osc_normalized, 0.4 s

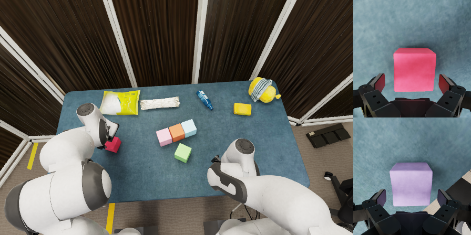R 277 -225 86, -7 9 -99, -76 -65 -1, 85. L 504 351 89, 0 3 -100, -93 38 1, 85. Camera 67 -1 1129, 46 -2 -89, -8 -100 -2

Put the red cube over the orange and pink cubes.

[0.001, -0.001, -0.002, 0.000, 0.000, 0.000, -1.00, 0.000, 0.002, -0.001, -0.007, 0.000, -0.003, -0.99]
